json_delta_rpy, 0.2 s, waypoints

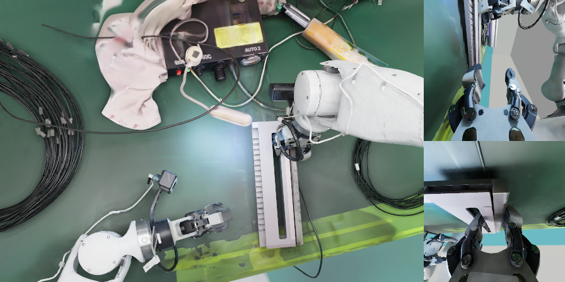R 321 -336 29, -26 7 -96, -21 -98 -2, 40. L 226 -149 90, 1 -100 0, 9 0 100, 47. Camera 289 -50 853, 12 -15 -98, -27 -96 11

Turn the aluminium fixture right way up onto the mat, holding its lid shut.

{"right": {"position": {"x": 4.4, "y": -8.7, "z": -15.6}, "rotation": {"roll": -0.3, "pitch": 3.1, "yaw": -1.1}, "grip": 0.00}, "left": {"position": {"x": -0.5, "y": -0.1, "z": -0.7}, "rotation": {"roll": -0.1, "pitch": 0.0, "yaw": -0.1}}}
